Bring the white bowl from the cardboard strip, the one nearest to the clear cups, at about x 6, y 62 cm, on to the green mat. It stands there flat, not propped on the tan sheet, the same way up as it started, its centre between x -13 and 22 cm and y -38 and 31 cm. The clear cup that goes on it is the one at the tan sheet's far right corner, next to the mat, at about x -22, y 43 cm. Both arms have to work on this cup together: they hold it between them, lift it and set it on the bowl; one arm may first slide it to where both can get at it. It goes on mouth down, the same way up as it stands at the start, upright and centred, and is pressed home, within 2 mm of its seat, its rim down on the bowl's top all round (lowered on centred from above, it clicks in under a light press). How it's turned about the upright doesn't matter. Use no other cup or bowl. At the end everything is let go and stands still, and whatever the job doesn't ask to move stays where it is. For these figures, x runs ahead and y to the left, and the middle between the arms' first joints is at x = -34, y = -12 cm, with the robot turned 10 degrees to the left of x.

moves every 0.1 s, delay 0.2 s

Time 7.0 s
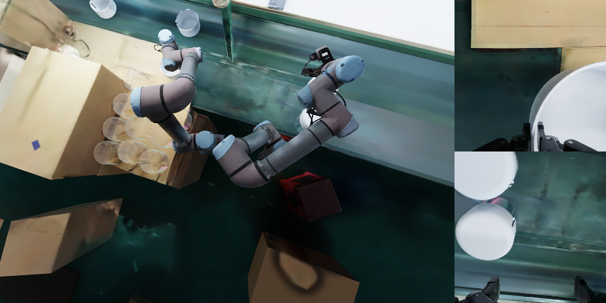C584 R590699358507589545401499517088 L401778419495600502405495532010

L582502442
L583503441
L583504440
L583504440
L583504440
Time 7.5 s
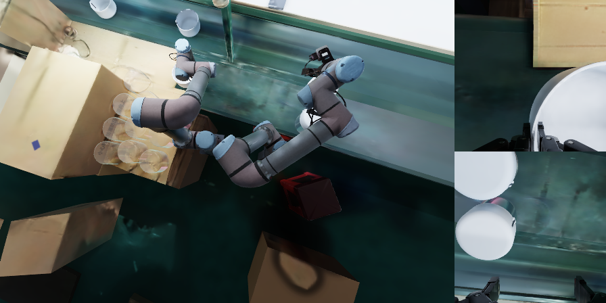C584 R590699358507589545401499517088 L425777403495600501405495532010

L584504440
L583504440
L583504439
L578508443
L573512447
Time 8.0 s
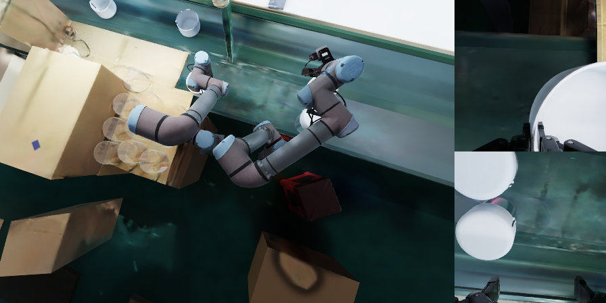C584 R590699358507589545401499517088 L453778383495600502405495532010

L559518458
L546523467
L531524479
L520524487
L511520493
